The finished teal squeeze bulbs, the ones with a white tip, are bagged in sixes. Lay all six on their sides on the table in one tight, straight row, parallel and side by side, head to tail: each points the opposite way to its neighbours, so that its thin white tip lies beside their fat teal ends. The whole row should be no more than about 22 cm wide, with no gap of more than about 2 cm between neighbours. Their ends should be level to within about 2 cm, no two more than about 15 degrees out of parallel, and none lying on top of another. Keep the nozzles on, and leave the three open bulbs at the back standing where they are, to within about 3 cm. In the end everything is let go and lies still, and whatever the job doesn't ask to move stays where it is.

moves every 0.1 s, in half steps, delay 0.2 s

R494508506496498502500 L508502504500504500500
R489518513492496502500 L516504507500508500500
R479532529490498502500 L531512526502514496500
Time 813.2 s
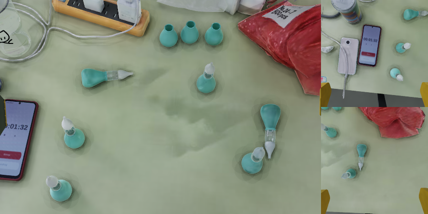C568 R565630307500589545600500500093 L426632303498590543600500505093

R470544541488502499500 L546520544504520494500
R464558542484508501489 L564518551514522491493
R466568540482512501489 L578512550525520489493
R472566533482516501494 L578500542531516487500
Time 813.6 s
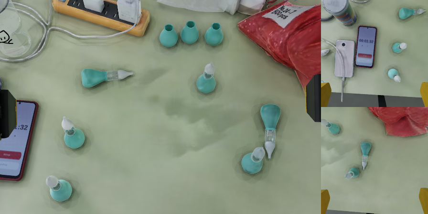C568 R560636312497593538600502504089 L431635307502590543600500497090

R475570527480516499472 L578492540537516484477
R475574525480516499472 L576488542541518482478
R475580523476514501485 L580496544539520482488
R479586519476514503485 L580500546537524482485
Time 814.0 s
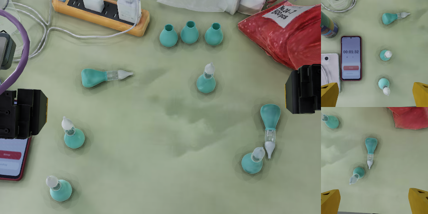C568 R554648315498596526600502499056 L442641311510586550599496487065

R483588517478512503485 L580498546537526482485
R483588513480512503492 L576494544539526482492
R485588511484508503500 L576490542541526480500
R487590513490508502500 L576488542541526480500
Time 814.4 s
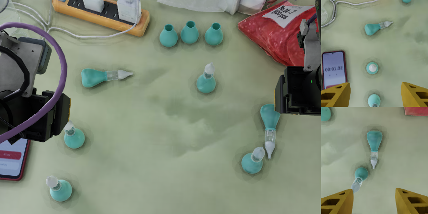C568 R552662318498599513600503494041 L452649316520581555596493475050

R489588511494506502500 L574484540541524480500
R492588508496504502500 L578490542539528480500
R494588506496502502500 L578498544537530482500
R494582504 L574502544535530482500
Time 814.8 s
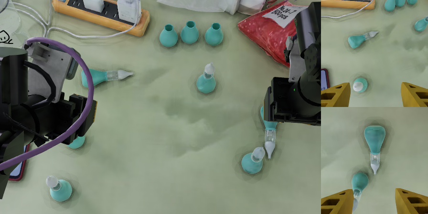C568 R551676318498600507600503491041 L462655319531573560592491463050

R494574504492500502500 L582506546537532482500
R494568504486500501500 L588512546539534482500
R494552504486500501500 L576498538537530484500
R494532496486500501500 L578492540539532482500
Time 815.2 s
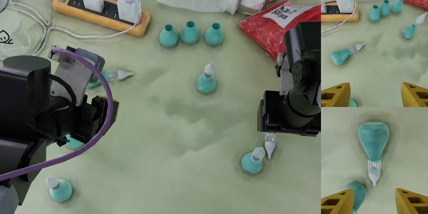C568 R551687318498600503600502491041 L471662324543565563587489451050

R494510494490500500500 L582488542543532480500
R496500494492500500500 L574490536539530482500
R496500494494500500500 L579500532537532482500
R494500494494500502500 L580494534541532482500
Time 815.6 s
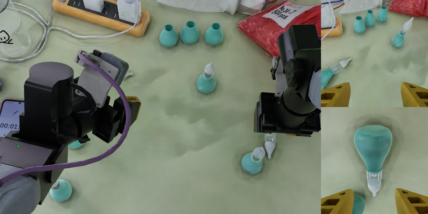C568 R551691319498600500600502491041 L481668328554555563580490440050

R494498494494500502500 L579492532539530482500
R494498494494500502500 L583494532539530482500
R494498494494500502500 L586484538541530482500
R494498494494500500500 L586482540541528482500
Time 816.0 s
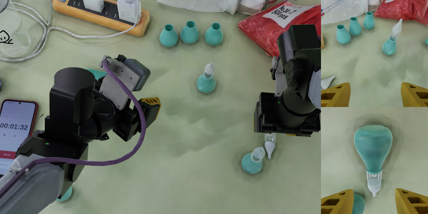C568 R551691319498600499600502491041 L490674332564545562572493431050

R496498494494500500500 L584486540537526482500
R496498494494500500500 L578476542535524482500
R494498494494500502500 L570472540533520484500
R494498494494500502500 L559470531529518485500
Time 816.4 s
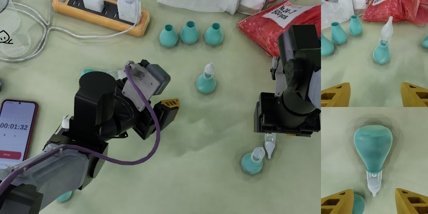C568 R551691319498600499600502491041 L501682336572538558565495424050

R494498494494500502500 L551472525523516487500
R494498494494500502500 L545474522518514491500
R494498494494500500500 L541478520516512491500
R496498494494500500500 L537480516514512493500
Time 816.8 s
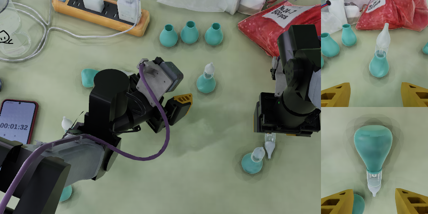C568 R551691319498600500600502491041 L506684340575532557561497421050

R496498492494500500500 L533484514512512493500
R496498492494500502500 L533484514510510495500
R496498492494500502500 L527484515508508496500
R496498492494500500500 L523488513506506496500
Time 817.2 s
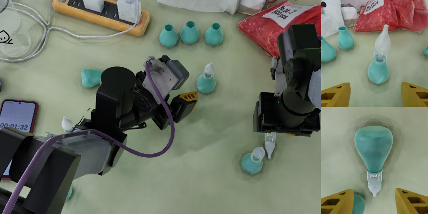C568 R551691319498600500600502491041 L509686341577532556560498420050

R496498492494500500500 L517490513506506498500
R496498492494500500500 L516492509504506498500
R496498492494500500500 L516490507504506498500
R496498492494500500500 L514490507504506498500
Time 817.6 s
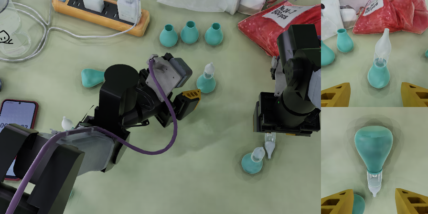C568 R551691319498600500600502491041 L510686342577531556559498419050

R496498492494500502500 L514490507504506498500
R496498492494500502500 L514490507504506498500
R496498492494500502500 L514490507504506498500
R496498492494500500500 L514492505504506498500
R496498492494500500500 L512494503504504498500
R496500492494500500500 L510498498
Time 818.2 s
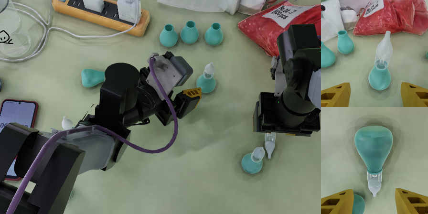C568 R551691319498600500600502491041 L511684343577530556559499419050

R496500490492500500500 L508500496
R496500490492500500500 L508498498
R496498490494500500500 L506498498
R497498488494500500500 L506498498
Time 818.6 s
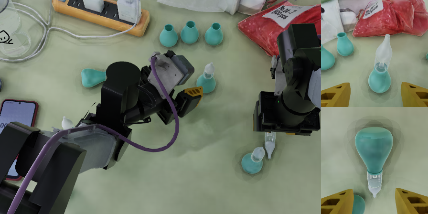C568 R551691319498600500600502491041 L511685343578530556559499419050

R497498488494500500500 L506498498
R497498488494500500500 L506498498
R497498488494500500500 L506498498
R496498490494502500500 L506496498
R498498492 L504494500
L504492500
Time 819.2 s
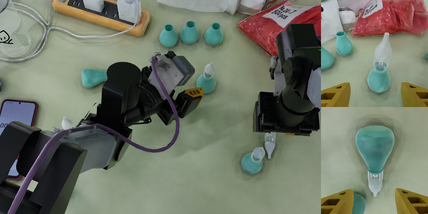C568 R550691318498600498600502491041 L511685343578530555558499419050

L502492502
L502492502
L502492502
L502492502
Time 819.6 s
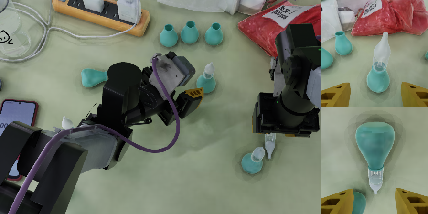C568 R550691318498600497600502491041 L511685343578530555558499419050

L502492502
L502492502
L512496507
L519500511502502498500
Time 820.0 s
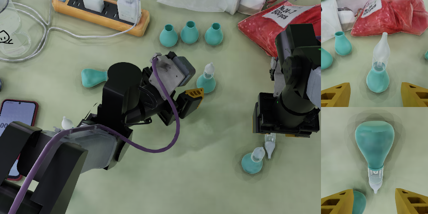C568 R550691318498600497600502490041 L511685343578530555558499418050

L533504518502504498500
L541504520504506498500
L541504520504506498500
L537506520
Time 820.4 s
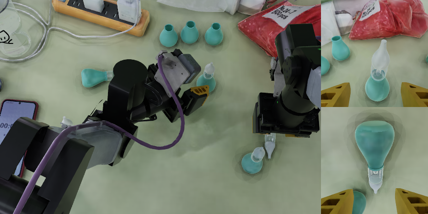C568 R550691318498600497600502490041 L516685345580528554556500417050

L527506513502504500500
L517506511
L506506504
L502506500
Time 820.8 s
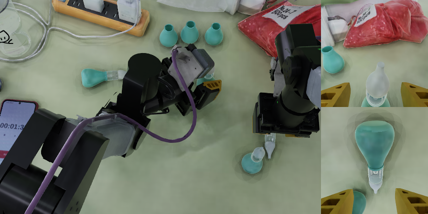C568 R550691318498600497600502490041 L522686348581526552554502416050

L500508498
L500508498
L500508498496500500487
L498508500498500500487
